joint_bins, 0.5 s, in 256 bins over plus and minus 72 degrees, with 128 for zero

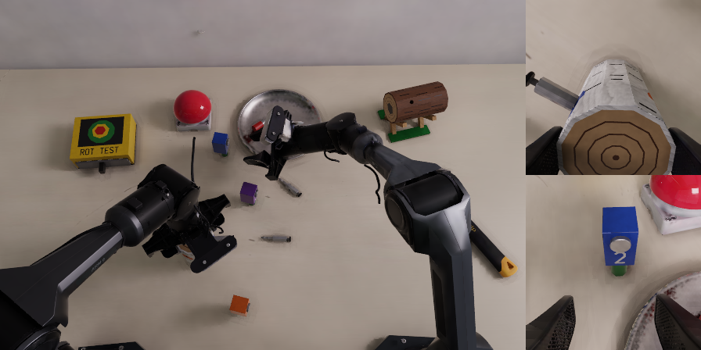R joints 12 136 -91 75 46 -111, 452 20 60, 18 80 -57, 97 -22 -1, 54. L joints -37 95 -61 -1 62 111, 233 131 115, 1 0 -100, -55 83 0, 70. Camera 1 1 876, 43 0 -90, -2 -100 0

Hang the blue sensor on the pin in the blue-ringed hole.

131 135 120 133 127 127 138 128 128 128 128 128 128 127
